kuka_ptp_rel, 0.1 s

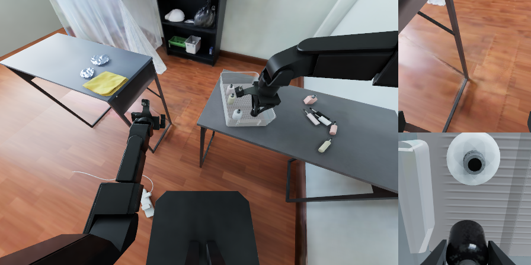R joints -86 40 109 -88 -70 39 63, 547 -199 56, 0 0 -100, 100 2 0, 31. L joints 6 -8 -1 86 1 1 -34, 610 259 -72, 85 7 -52, 1 -99 -13, 99. Torso joints 120. Base. Camera 218 25 439, 50 0 -87, 0 -100 1

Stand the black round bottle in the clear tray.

R: PTP_REL {A1 0.45, A2 -0.15, A3 0.00, A4 0.16, A5 0.47, A6 -0.18, A7 -0.56}
R: GRIP(24.5)
